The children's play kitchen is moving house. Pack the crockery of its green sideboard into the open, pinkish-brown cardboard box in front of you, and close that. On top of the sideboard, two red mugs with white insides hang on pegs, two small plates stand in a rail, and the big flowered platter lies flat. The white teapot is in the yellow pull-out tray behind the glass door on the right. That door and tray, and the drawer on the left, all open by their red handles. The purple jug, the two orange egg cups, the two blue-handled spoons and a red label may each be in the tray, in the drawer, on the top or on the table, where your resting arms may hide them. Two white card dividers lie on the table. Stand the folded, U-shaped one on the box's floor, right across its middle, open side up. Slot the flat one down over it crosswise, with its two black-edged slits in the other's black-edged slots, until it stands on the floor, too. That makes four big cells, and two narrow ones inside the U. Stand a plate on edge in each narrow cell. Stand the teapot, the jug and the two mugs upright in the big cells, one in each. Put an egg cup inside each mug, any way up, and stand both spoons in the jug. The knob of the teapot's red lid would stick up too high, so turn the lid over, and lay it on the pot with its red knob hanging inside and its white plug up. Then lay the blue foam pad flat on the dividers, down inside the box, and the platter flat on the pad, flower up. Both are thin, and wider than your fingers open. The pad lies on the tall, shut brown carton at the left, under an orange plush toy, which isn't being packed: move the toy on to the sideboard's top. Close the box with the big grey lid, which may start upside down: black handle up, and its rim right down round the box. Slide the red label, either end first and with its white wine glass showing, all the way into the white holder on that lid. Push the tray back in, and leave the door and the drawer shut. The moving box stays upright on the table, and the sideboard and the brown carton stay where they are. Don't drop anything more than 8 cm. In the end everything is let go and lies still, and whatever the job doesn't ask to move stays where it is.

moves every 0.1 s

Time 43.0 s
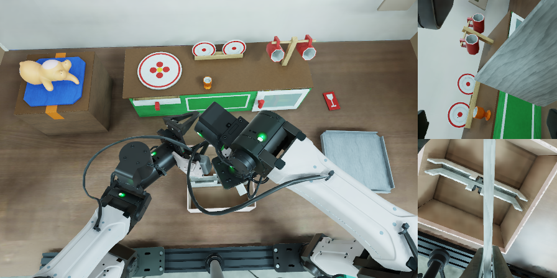C569 R518645285497600505591500541004 L500640312571519568521586454092

R495536490493496496497 L476511495485486496500
R499523491494496496497 L475512496485486496500
R499512492496497498497 L471516494481485496500
R498510493496497498497 L467511491480483495500
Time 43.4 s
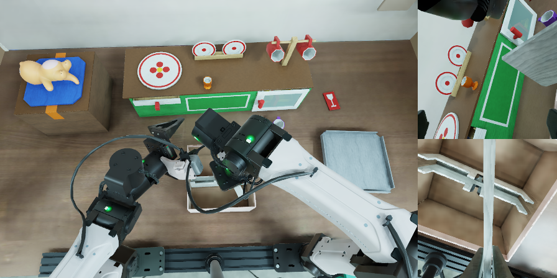C569 R517650285500600503591499541004 L491643308561531573532575442092

R498510493496497498497 L467503492481482494500
R498510493497497499497 L467497493483482493500
R499509494497497499497 L467493495484482493500
R499505496498498499497 L468494493484482493500
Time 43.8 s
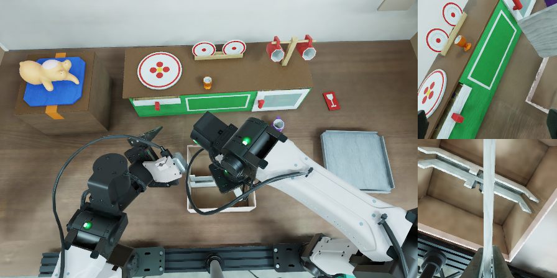C569 R517652283500600500590500543004 L480644303549545575547559434092

R499502498 L469495493483483493500
L469495492483483493500
L470495493483483493500
L472496492483484493500
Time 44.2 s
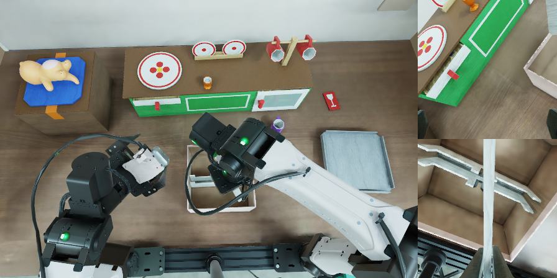C569 R517652283501600500590500544004 L468643298536558573563542435092

L472497492483485493500
L473496492483486493500
L475497492483486492500
L477499493482487492500
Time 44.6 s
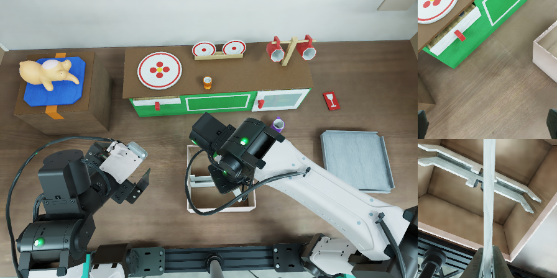C569 R517652283501600499590500544004 L458642293526570566578526442092

L478500493483487492500
L487500498489493494500
L488500498490494495500
L488501497489493495500
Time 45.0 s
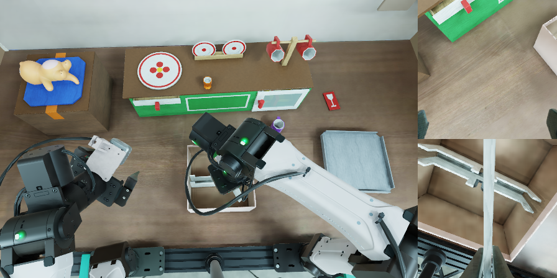C569 R517652283501600499590500544004 L451642290521578558586514450092

L487501498489493495500
L492501501492496496500
L493502501493497496500
L494502500493497496500
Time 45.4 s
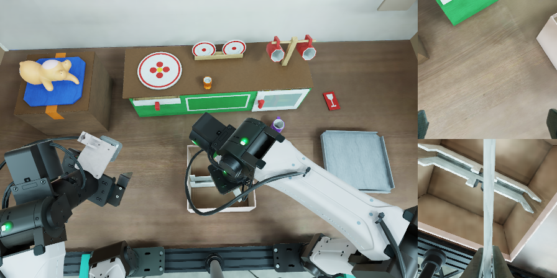C569 R517652283501600499590500544004 L448641289519582553589508455092

L493502500493496496500
L493501500493496496500
L493502500493496496500
L493502501493496497500
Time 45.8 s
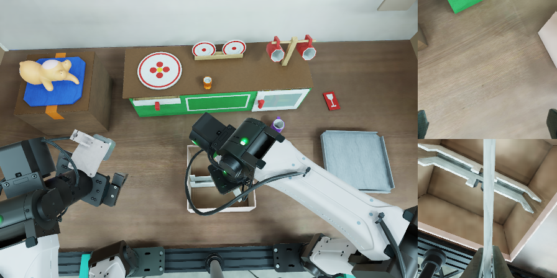C569 R517652283501600499590500544004 L445641287518586548592503460092

L495503502495498497500
L497503503497499498500
L498503503
L499503503
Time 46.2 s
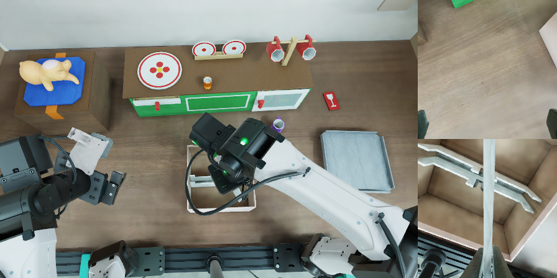C569 R517652283501600499590500544004 L445641287518587546592501462092

L499503502
L499503502
L500502502
L500501502
hold
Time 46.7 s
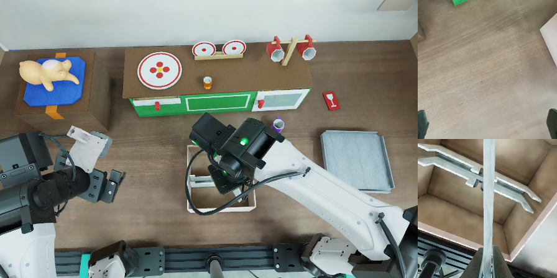C569 R517652283501600499590500544004 L444642288519588544593499462092

hold
hold
hold
hold
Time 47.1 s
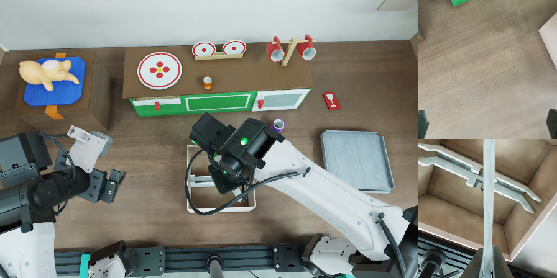C569 R517652283501600499590500544004 L444642288520587544592499462092

hold
R495511499500501500497
R491521499499503500497
R490520498499511500497
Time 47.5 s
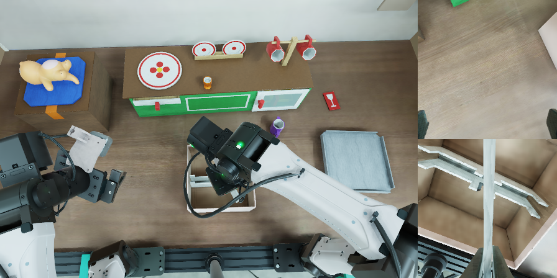C569 R515656283500600500590500543004 L444642288520587544592499462092

R492514498498519499497
R492509498499525500497
R492507499499528500497
R492509500499528500497
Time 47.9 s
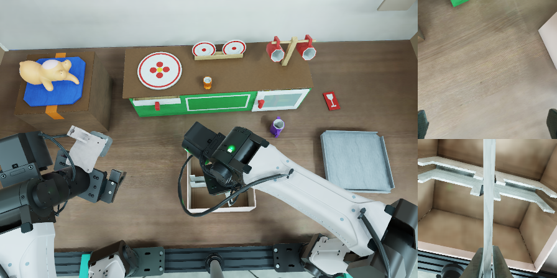C569 R513658282501600499596500526004 L444642288520587544592499462092

R492511500499527500497
R495515500499519500497
R497517500499512500497
R499515500499506499497
